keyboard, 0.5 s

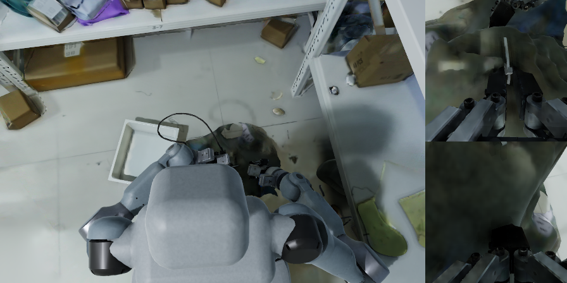R 146 1438 391, -45 73 51, 16 -50 85, 0. L 69 1382 356, 66 75 8, 12 0 -99, 9. Camera 1554, -1 95 32, 100 1 0

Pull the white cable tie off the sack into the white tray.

L> d1 r21 x9
